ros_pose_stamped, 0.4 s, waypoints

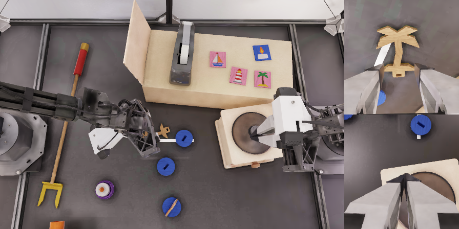R -39 -190 251, 0 57 -82, 100 1 1, 0. L 19 59 47, 10 -21 -97, 93 37 1, 33. Camera -161 4 795, 30 -1 -95, 0 -100 1
right_pose: {position: {x: -0.0389, y: -0.1905, z: 0.2508}, orientation: {x: -0.672, y: -0.678, z: -0.214, w: 0.209}}
right_gripper: {position: 0.0000}
left_pose: {position: {x: 0.0192, y: 0.0594, z: 0.0468}, orientation: {x: 0.557, y: 0.822, z: -0.060, w: 0.102}}
left_gripper: {position: 0.0325}

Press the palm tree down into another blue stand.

right_pose: {position: {x: -0.0388, y: -0.1906, z: 0.2505}, orientation: {x: -0.671, y: -0.678, z: -0.214, w: 0.208}}
left_pose: {position: {x: 0.0203, y: 0.0527, z: 0.0450}, orientation: {x: 0.557, y: 0.821, z: -0.062, w: 0.105}}
left_gripper: {position: 0.0321}
